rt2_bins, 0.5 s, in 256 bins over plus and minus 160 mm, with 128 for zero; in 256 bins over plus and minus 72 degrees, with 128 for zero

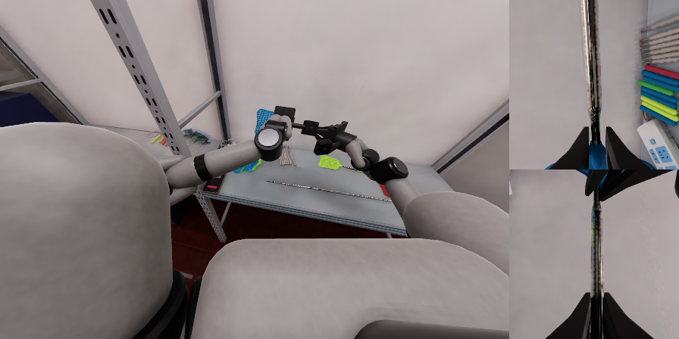R 534 -153 255, 78 62 -6, 10 -2 100, 8. L 562 -51 257, 81 -29 -51, -48 17 -86, 11. Base. Camera 64 62 530, 70 1 -72, 0 -100 -1

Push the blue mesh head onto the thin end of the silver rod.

0 128 128 128 128 128 128 255 129 129 128 128 128 128 255 128 128 128
